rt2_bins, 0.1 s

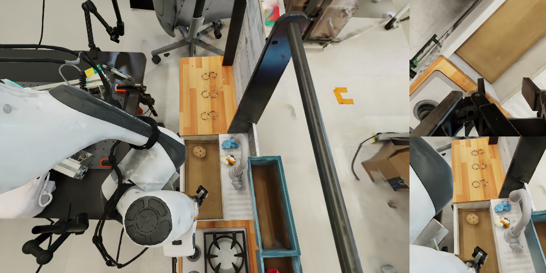R 561 -225 206, 15 6 -99, 58 80 13, 50. Camera 592 -215 849, -3 33 -94, 100 8 0

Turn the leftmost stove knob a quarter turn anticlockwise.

0 128 108 126 125 134 122 111
